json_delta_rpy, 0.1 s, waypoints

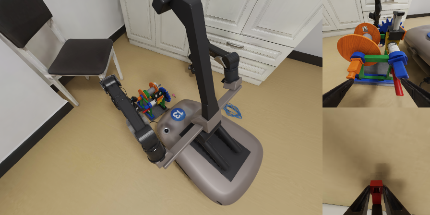R 352 -588 43, 18 -29 -94, 85 53 0, 22. L 337 143 189, 0 -71 -71, -100 1 0, 95. Camera -182 429 1061, 38 -38 -85, -71 -71 0

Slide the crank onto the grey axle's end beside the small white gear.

{"right": {"position": {"x": 1.1, "y": 0.1, "z": 9.0}, "rotation": {"roll": 0.1, "pitch": -0.2, "yaw": 0.2}, "grip": 0.00}, "left": {"position": {"x": -0.5, "y": 0.5, "z": -0.4}, "rotation": {"roll": -0.4, "pitch": -0.1, "yaw": 0.0}}}
